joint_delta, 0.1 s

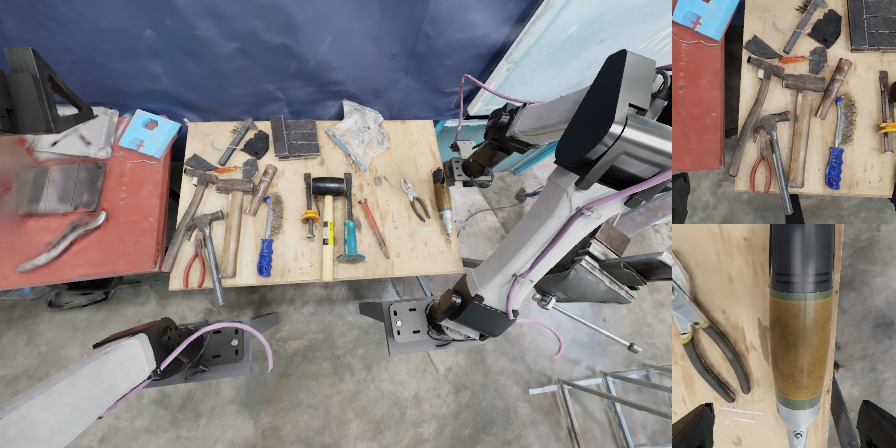R joints -28 132 73 -31 -1 -24, 334 -413 115, 1 1 -100, -6 -100 -1, 63. L joints 12 75 90 -78 7 10, 280 282 502, 46 -3 -89, 0 -100 3, 90. Camera 59 -6 746, 28 -9 -96, -10 -99 6

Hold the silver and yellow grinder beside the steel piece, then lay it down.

R498552522522512498499
